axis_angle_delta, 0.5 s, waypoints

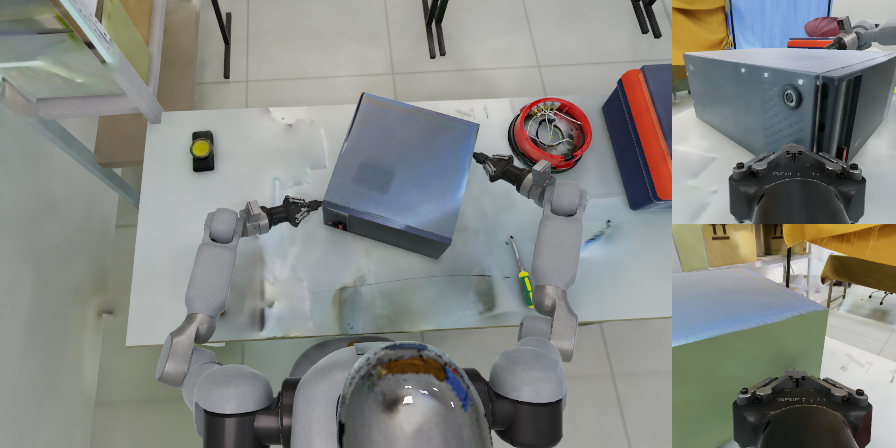R 638 -357 86, 71 58 -41, 63 -78 -1, 0. L 516 82 64, 32 -90 -30, -94 -34 1, 0. Camera 65 59 1228, 31 -1 -95, -5 -100 -1

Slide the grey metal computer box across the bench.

right position: 1.5 1.1 1.6; rotation: 0.30 -0.77 0.57 1.8
left position: -0.7 -1.3 1.1; rotation: -0.60 -0.20 -0.77 1.4
